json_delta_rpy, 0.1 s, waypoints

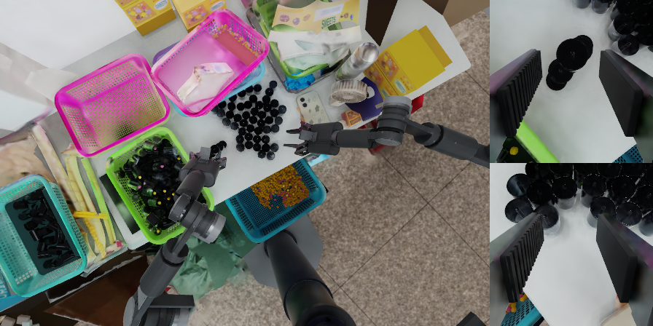R 545 -203 112, 34 41 -84, 77 -64 0, 39. L 620 46 154, 31 -24 -92, -61 -79 0, 42. Camera 513 -21 975, 4 -1 -100, -47 -88 0

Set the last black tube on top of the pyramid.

{"right": {"position": {"x": 1.0, "y": -0.1, "z": 0.8}, "rotation": {"roll": 0.2, "pitch": -0.2, "yaw": 0.0}, "grip": 0.54}, "left": {"position": {"x": -16.1, "y": 32.8, "z": 35.7}, "rotation": {"roll": -2.2, "pitch": -3.7, "yaw": -7.2}, "grip": 0.58}}
